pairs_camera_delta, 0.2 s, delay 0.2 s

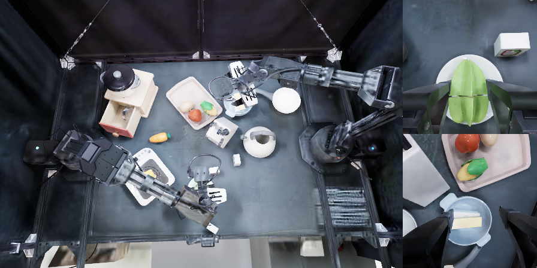R 100 -139 915, -38 22 90, -36 -93 7, 59. L -1 195 935, -8 -18 98, 99 -12 6, 37. Camera 974, 0 -34 -94

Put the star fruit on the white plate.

R: position x=+0 y=+0 z=+0 grip=-1 | L: position x=-3 y=-2 z=+3 rotation rx=+0.5 ry=-0.8 rz=-0.2 grip=-37
